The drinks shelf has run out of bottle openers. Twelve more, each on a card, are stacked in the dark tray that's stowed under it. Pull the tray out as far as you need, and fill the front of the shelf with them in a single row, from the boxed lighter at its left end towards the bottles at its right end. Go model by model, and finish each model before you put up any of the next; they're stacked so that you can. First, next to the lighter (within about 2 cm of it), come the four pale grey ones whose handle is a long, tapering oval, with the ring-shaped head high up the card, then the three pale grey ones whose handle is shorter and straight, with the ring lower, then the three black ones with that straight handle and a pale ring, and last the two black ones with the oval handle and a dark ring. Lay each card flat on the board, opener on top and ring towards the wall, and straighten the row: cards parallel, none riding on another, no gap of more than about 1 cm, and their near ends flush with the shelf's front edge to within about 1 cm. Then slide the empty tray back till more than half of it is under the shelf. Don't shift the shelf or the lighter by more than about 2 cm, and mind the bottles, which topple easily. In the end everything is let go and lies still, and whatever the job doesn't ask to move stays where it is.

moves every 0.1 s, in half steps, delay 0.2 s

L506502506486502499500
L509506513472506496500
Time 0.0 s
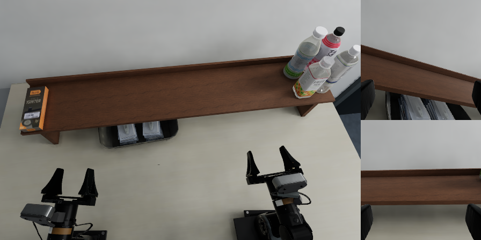C563 R567667310484499599599503516100 L428662294507491599594467490100

L515506519460508495500
L518504521456508495500
L520504522452508494500
L520504522450506494500
L524502524452506496500
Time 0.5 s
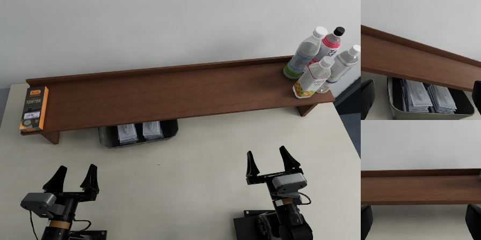C563 R567667310484499599599503516100 L430663297510512599593465495100

L528502524452506498500
L532502525452504500500
L532506525450502502500
L528506528451500508500
L528504532453498512500
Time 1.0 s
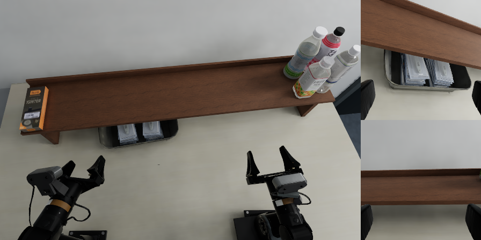C563 R567667310484499599599503516100 L435664302515545588593462503100

L535502537455500517500
L541502539454498519500
L551504546456498521500
L556506550458496523500
L541506537473498518500
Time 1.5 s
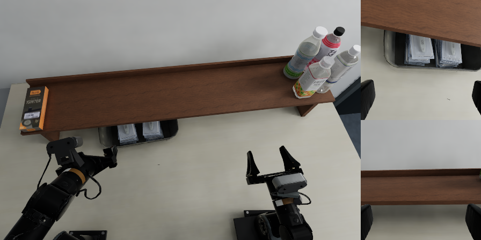C563 R567667310484499599599503516100 L443665309510573568596474514100

L546508534479498516500
L550508534483498515500
L555508538485498515500
L548508534489498513500
L538506527493498512500
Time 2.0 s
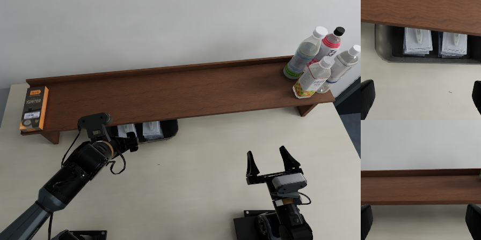C563 R567667310484499599599503516100 L454668318499586551598490518100

L533504521495498510500
L527504518497498508500
L523502514498498506500
L517500513
L515500511498500506500
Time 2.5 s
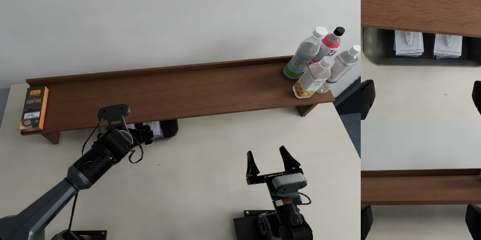C563 R567667310484499599599503516100 L461670323494588547598497519100

L515500511
L515500509
L515500509500500504500
L510498507
L506498502
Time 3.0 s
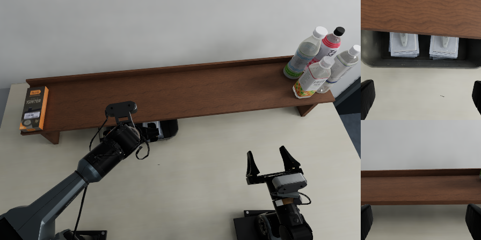C563 R567667310484499599599503516100 L465671325492589545598499519100

L502496502
L500496500
hold
hold
hold
hold
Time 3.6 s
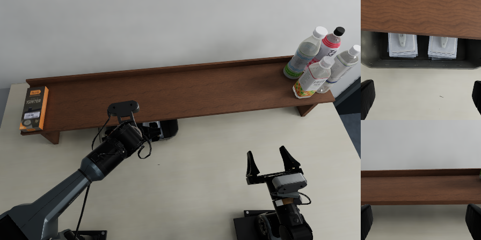C563 R567667310484499599599503516100 L466671326491589545598500519100

hold
hold
hold
L491526513498498500488
L480552525496498498488
L482546521498500498494
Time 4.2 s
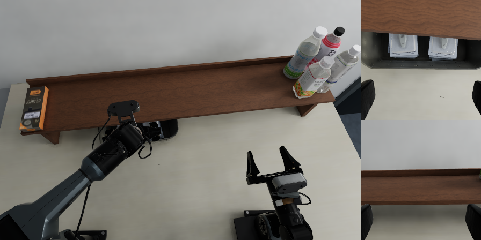C563 R567667310484499599599503516100 L466671326491589545598501519097

L478556522496502498500
L478564524496502496500
L476574528496502494500
L472580528496502494500
L472580528496504494500
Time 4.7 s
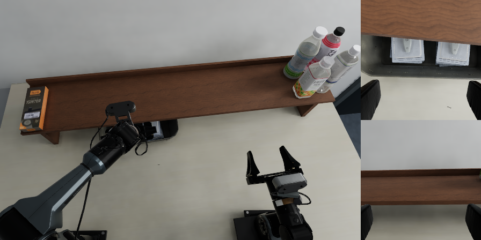C563 R567667310484499599599503516100 L461681331490589544598500521089

L472578528496504494500
L476580526496504496500
L478584524496502496500
L485564517
L491560509496502500500
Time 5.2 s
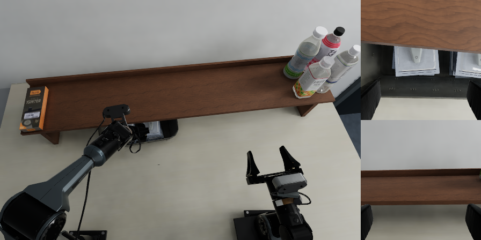C563 R567667310484499599599503516100 L454697336492591541598499520089

L496560506494502502500
L496558502494502502500
L496552500494502502500
L496532500
L496516500
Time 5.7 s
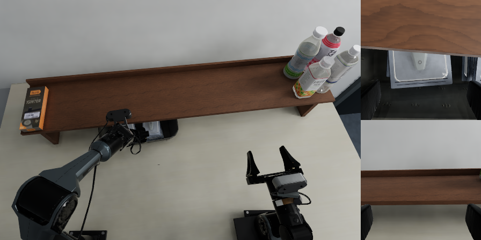C563 R567667310484499599599503516100 L453709338492593537598501519089

L496508498
L496506498
L501504484
L506502470
L507498458488498497500
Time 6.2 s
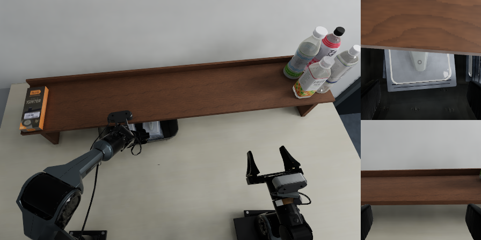C563 R567667310484499599599503516100 L453712338492593536598502518089

L510494449478500494500
L513498429466500493500
L517500411460502493500
L518502399466502495500
L518504391472502498500
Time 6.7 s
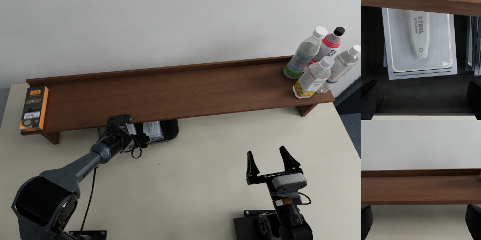C563 R567667310484499599599503516100 L454711331495596529598499520089

L516508399478504500500
L514510395480502500500
L512510393482502501500
L510512398482502503500
L510512396482502503500
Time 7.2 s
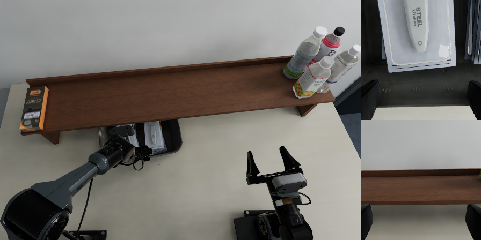C563 R567667310484499599599503516100 L458710316498598518598498519089

L510512390480500502500
L508512398480500502500
L506512396480500502500
L504510394482500503500
L503508404484502503500
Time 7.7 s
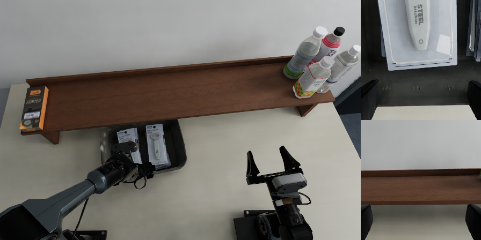C563 R567667310484499599599503516100 L462710300500599513598498519089

L498508416486502505500
L495510439487502507500
L491508459490500505500
L488478477496498500500
L487448485502498494500
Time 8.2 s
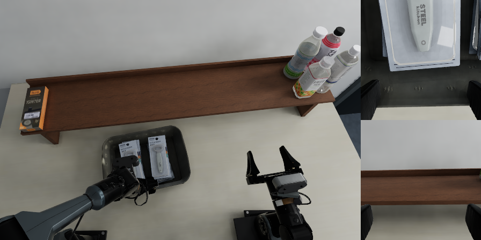C563 R567667310484499599599503516100 L464711289500600509598498519089

L485428507512496495478
L486420531523494494478
L488424551530490496490
L485430561536488501500
L483434565538484501500
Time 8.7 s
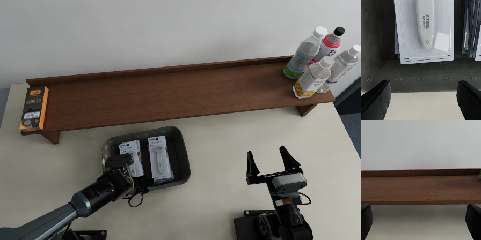C563 R567667310484499599599503516100 L462700290503599517598494520068

L483434567538484501500
L488442555534486501500
L490450547528490500500
L494466528518494499500
L497478514510498499500
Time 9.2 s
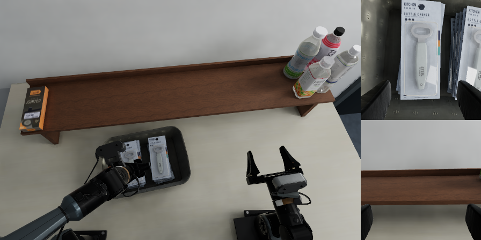C563 R567667310484499599599503516100 L459689303499592540595489528068

L500486504
L502490502
L502490500
L502490500
L502492500
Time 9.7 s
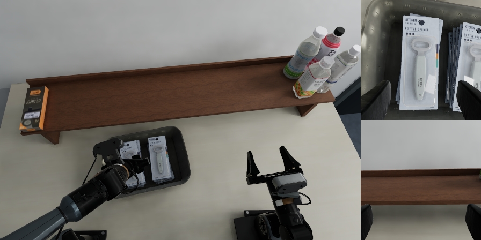C563 R567667310484499599599503516100 L458687305497589545595488529068

L502494500
hold
hold
hold
hold
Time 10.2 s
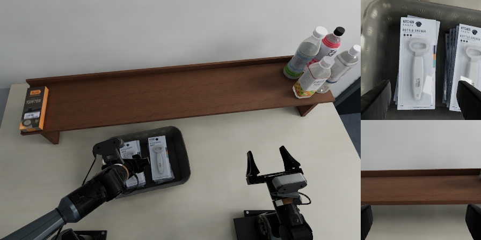C563 R567667310484499599599503516100 L459686305498589546595487529068

L497526514496500504500
L494554528491500507500
L494554528491500507500
L498566528489502509500
L496576530487504511500
L496566522489504509500
L497564514489504509500
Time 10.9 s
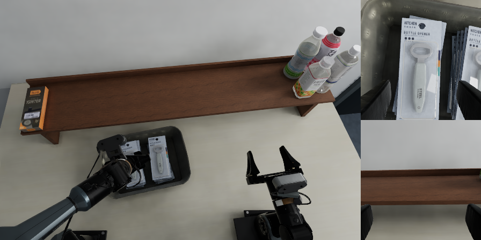C563 R567667310484499599599503516100 L458694310494591542595492531067

L498568506489504509500
L496566502489502507500
L496558498492502505500
L494538498494500504500
L494524498
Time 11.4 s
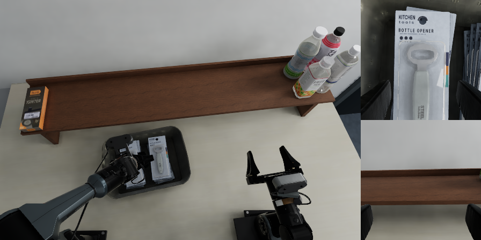C563 R567667310484499599599503516100 L458705312490593536596499529067

L494516498
L494514496
L494514496
L494514496
L496512498
L496508498
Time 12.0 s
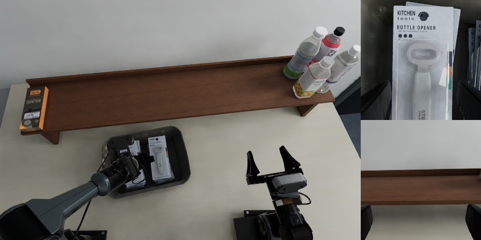C563 R567667310484499599599503516100 L458708312489593535596500528067

L498504498
hold
L500502500500500500472
L500502500500500500472
L500472500504498496485
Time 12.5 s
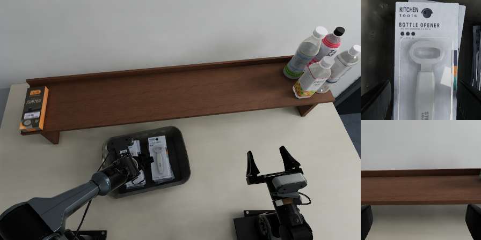C563 R567667310484499599599503516100 L458709312489593534596501529061

L498444498506498494494
L498402498506498494494
L500374498506498494494
L483364507506502494504
L461368513504504496500
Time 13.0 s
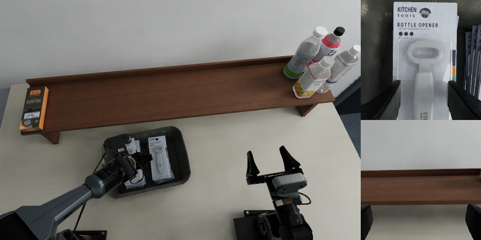C563 R567667310484499599599503516100 L457700312491592537595498530046

L440404521502506498500
L432436527500508500500
L429458531502510500500
L454468523502508498500
L454476525502508498500
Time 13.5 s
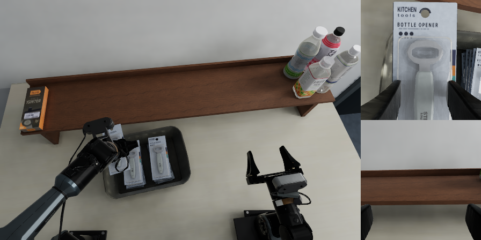C563 R567667310484499599599503516100 L447682317492592538596497529046

L448480530502508498500
L433482537504510498500
L455482533504510498500
L455486535504510500500
L449488538504510500500
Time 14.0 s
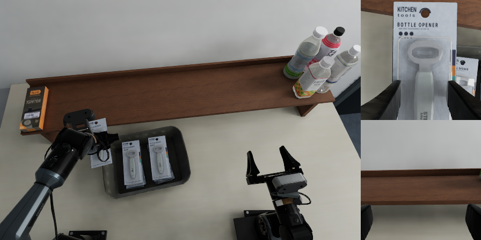C563 R567667310484499599599503516100 L433680322492593537597498525046

L435488543504510500500
L453488535504508500500
L453488535504508500500
L445488538504508500500
L430488545504510500500
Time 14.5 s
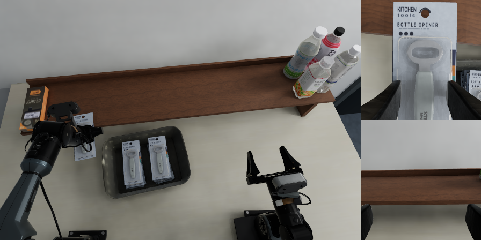C563 R567667310484499599599503516100 L421680327492593536598500521046

L451486536504508500500
L455486535504508500500
L455486533504508500500
L453488533504508500500
L458488527502508500500
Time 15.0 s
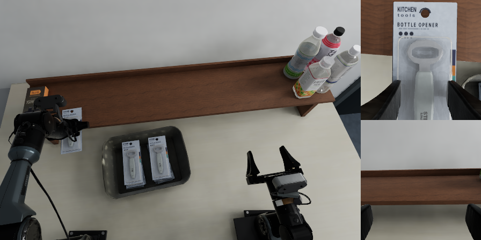C563 R567667310484499599599503516100 L409680333493593535598501518046

L470488522502506498500
L477488518502506498500
L483488517
L487488515
L489488513
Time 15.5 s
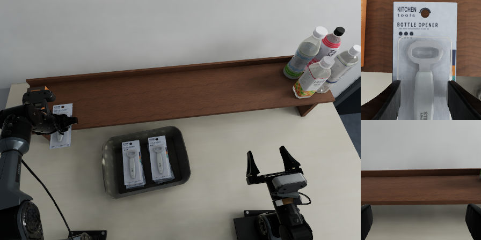C563 R567667310484499599599503516100 L400680337493593535599501515046

L489488513
L489488513502504500500
L489488513
L495488510
L500486506
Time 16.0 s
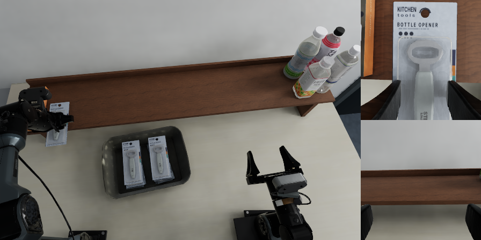C563 R567667310484499599599503516100 L396681339493593535599502514046

L504486506
L506486506
L506488506
L506488504
L504490504
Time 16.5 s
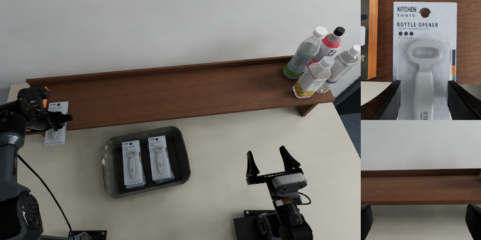C563 R567667310484499599599503516100 L395681339493593535599502513046

L504492502
L502494502
hold
hold
hold
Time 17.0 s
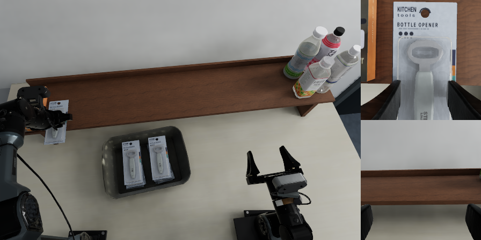C563 R567667310484499599599503516100 L396679340494593536599501513046

hold
L488502523502500500500
L474504548
L465510569504500500500
L460516575
L474516552502500500490
L479520542500502500504
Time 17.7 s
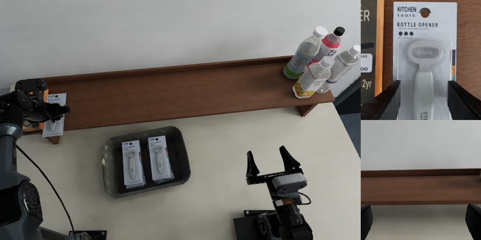C563 R567667310484499599599503516100 L392679348494592538599501513046

L479526539
L484538531498500500490
L491550515
L495546508496500500504
L496542504
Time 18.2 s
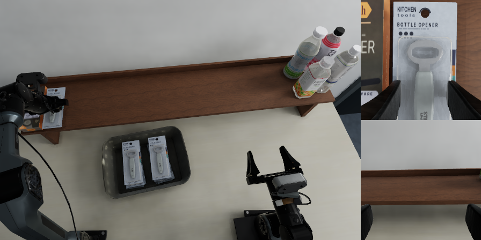C563 R567667310484499599599503516100 L388684356495592538599501512046

L498530502
L498522502
L498514502
L498510502
L498510500
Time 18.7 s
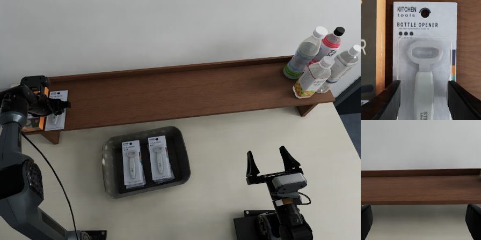C563 R567667310484499599599503516100 L387689357495593536599501512046

L500512500
L500510500
L500508500
L498506500498498498514
L498506500498498498512
L502470496502500500507
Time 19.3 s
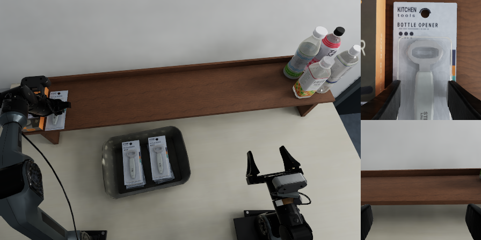C563 R567667310484499599599503516100 L387690357495593537599501512048

L504432494506500502500
L529424484508500503510
L554426476510500503509
L564446473508500501500
L573470467
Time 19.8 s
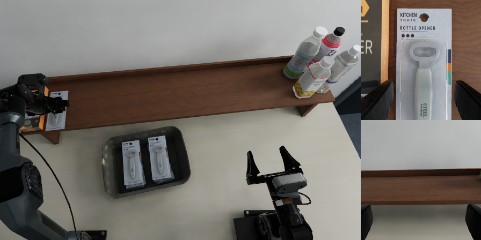C563 R567667310484499599599503516100 L389684356494592539599501512064

L573484465
L577488464502498500500
L554486474
L554486474504498498500
L560486471
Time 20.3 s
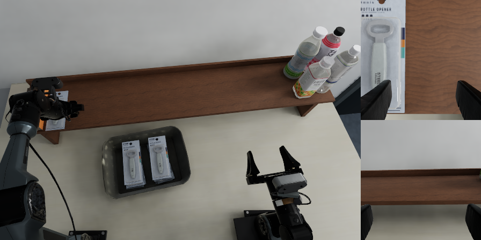C563 R567667310484499599599503516100 L404681350496592540599500512066

L575488466
L554488476
L554488476504498498500
L560490473
L575492466502498498500
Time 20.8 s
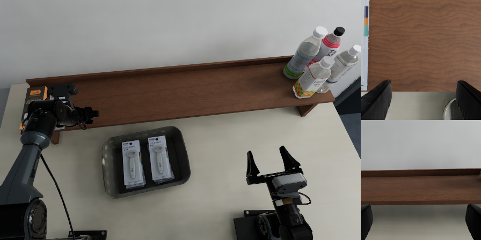C563 R567667310484499599599503516100 L417680344497592540599498512066

L554490474
L552492474
L558494470504498498500
L573496463
L552492474
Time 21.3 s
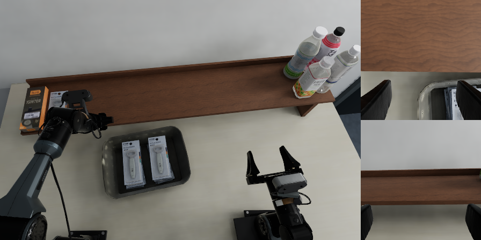C563 R567667310484499599599503516100 L430681338498592540599497512066

L552494476504496498500
L560494473
L573498465504496498500
L552496476
L550496474
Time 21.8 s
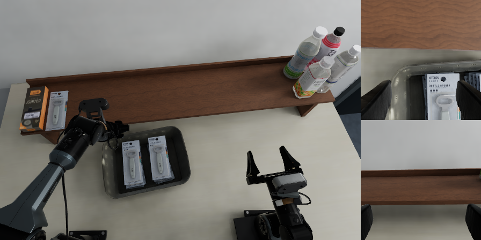C563 R567667310484499599599503516100 L444683332499591540599496513066

L556498470502498498500
L569500463
L548498472
L548500472
L555502468500496500500
